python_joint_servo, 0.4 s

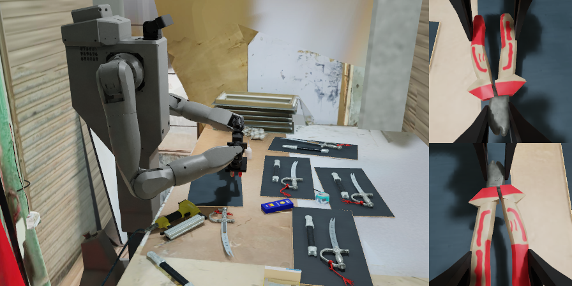R joints -10 -13 36 96 24 -30 67, 448 121 93, -2 71 -70, 100 1 -1, 52. L joints 1 48 -20 -100 3 11 69, 443 219 99, 0 -71 -71, -100 -2 2, 19. Camera 540 -1752 914, -10 93 -34, 99 11 0
right.servo_j([-0.182, -0.231, 0.637, 1.679, 0.422, -0.525, 1.176])
right.gripper.move(0.052)
left.servo_j([0.009, 0.841, -0.352, -1.751, 0.056, 0.186, 1.210])
left.gripper.move(0.019)

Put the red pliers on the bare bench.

right.servo_j([-0.182, -0.231, 0.636, 1.680, 0.420, -0.524, 1.173])
right.gripper.move(0.080)
left.servo_j([0.012, 0.841, -0.352, -1.751, 0.053, 0.185, 1.214])
left.gripper.move(0.000)
